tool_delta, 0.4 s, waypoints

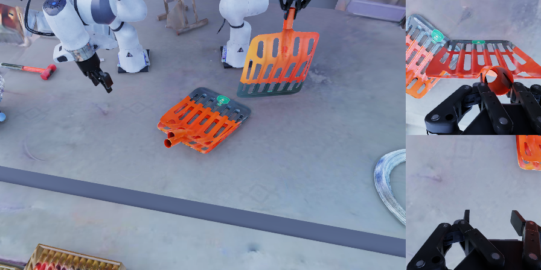R -378 707 806, 9 99 13, 82 0 -57, 66. L 338 537 1025, -1 100 0, 99 1 11, 29. Camera 1011, 0 78 63, 100 0 0

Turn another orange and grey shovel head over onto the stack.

R500500500500500500501 L527358504500501554472
